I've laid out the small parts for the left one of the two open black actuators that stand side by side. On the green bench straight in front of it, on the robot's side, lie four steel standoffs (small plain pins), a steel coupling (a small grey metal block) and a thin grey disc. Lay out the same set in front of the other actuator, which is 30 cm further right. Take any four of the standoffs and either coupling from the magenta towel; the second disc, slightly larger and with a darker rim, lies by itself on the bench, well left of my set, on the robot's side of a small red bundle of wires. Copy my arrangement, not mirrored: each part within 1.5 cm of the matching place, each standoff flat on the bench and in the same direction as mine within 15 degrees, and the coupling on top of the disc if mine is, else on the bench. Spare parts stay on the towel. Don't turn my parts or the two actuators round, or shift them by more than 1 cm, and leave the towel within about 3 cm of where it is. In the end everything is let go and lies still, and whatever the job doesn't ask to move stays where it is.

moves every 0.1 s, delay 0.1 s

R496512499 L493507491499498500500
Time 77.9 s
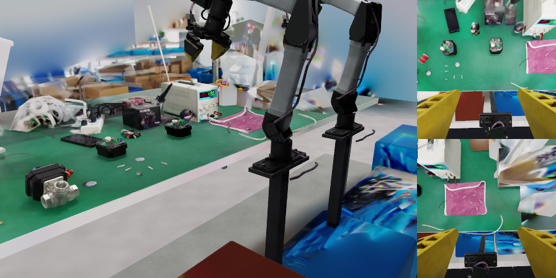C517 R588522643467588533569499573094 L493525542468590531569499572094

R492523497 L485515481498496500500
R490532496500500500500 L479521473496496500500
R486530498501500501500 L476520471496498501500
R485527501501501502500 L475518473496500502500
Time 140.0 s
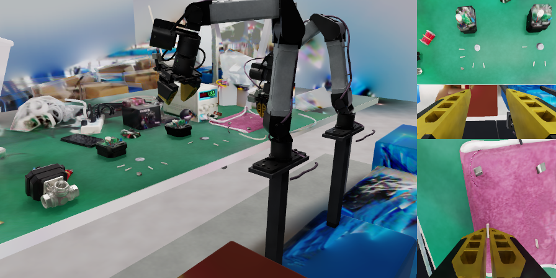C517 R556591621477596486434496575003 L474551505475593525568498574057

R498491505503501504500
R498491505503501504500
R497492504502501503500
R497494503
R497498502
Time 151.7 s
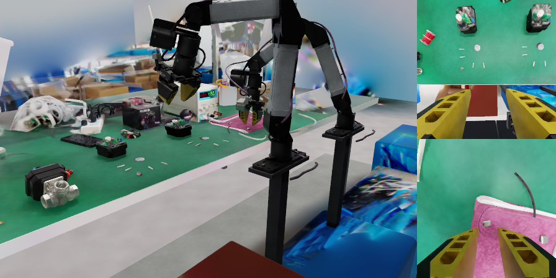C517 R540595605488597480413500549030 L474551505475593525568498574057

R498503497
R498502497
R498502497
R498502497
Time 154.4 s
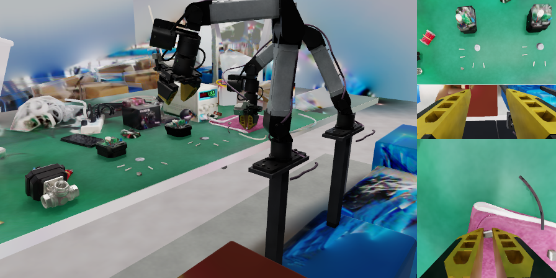C517 R539599603490597477412503547012 L474551505475593525568498574057

R506487504501502502500
R507473506503502506500
R507459508504503509500
R502460510504503510500
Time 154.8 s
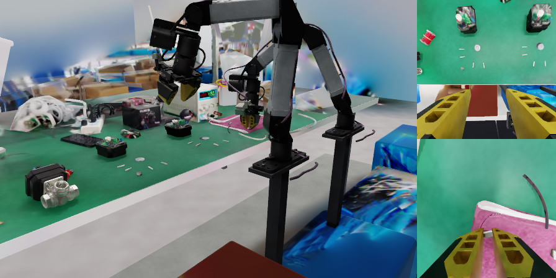C517 R541598602491597477412503548012 L474551505475593525568498574057

R496468510504502509500
R496482506503501506500
R498489504502501504500
R497489504502501504500
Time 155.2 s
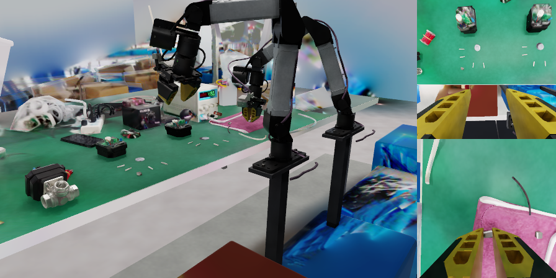C517 R541592604485597478413498549012 L474551505475593525568498574057

R497489504502501504500
R496489504502501504500
R497490504502501504500
R498494503
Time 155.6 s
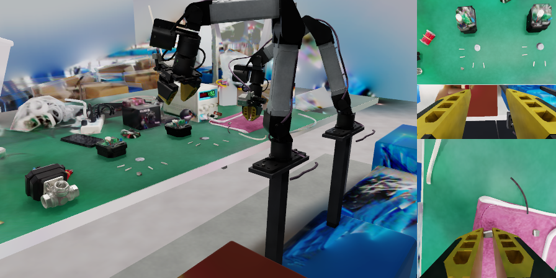C517 R541590604484596479413496549012 L474551505475593525568498574057

R498498502
R499501501
R499502500
hold
hold
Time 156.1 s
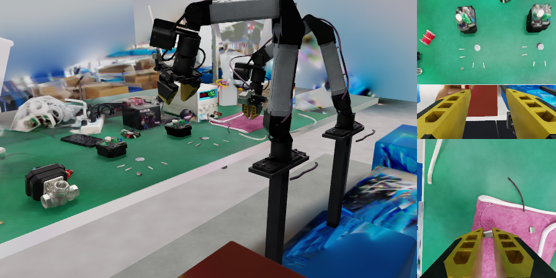C517 R541589605482596480413494549012 L474551505475593525568498574057

hold
hold
hold
hold
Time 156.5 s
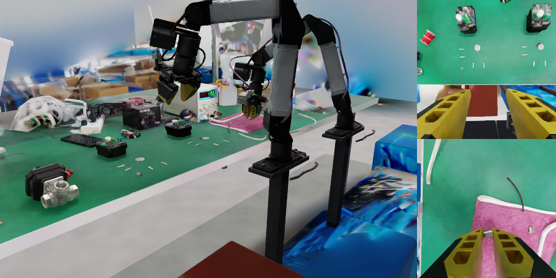C517 R541589605482596480413494550012 L474551505475593525568498574057

R494497490500501498500
R488493481500502497500
R480491471499503497500
R473492463499503497500
R475498463498504495500
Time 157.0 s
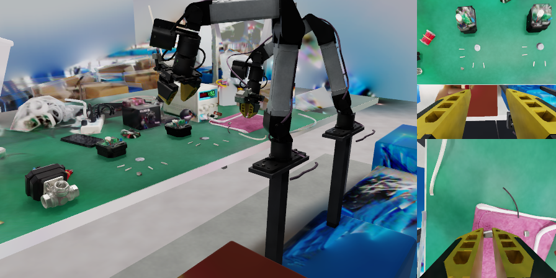C517 R536586600481596481414493551012 L474551505475593525568498574057

R478503464498505494500
R478504464499506494500
R477503463499506494500
R484502474499505495500
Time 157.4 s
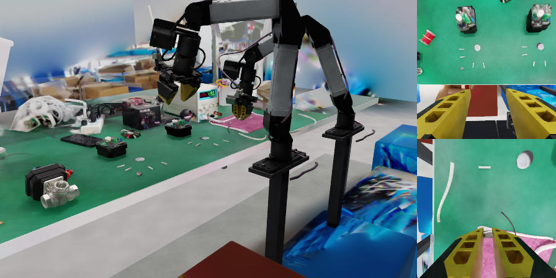C517 R529586589483597481415496553012 L474551505475593525568498574057

R483503475499505496500
R482504472500504496500
R476505466500504496500
R483505472500503497500
